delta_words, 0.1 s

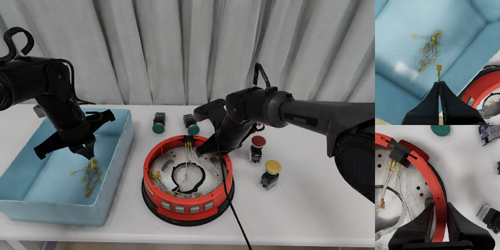R 83 491 454, -12 94 32, 88 -5 47, 18. L -225 424 391, 3 99 14, 79 -11 61, 1. Camera 552, 0 66 75, 100 1 0

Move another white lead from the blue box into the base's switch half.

R right 3 down 5 near 3 tipnear 1 cw 1 close 5 L right 27 up 3 near 4 cw 1 close 1
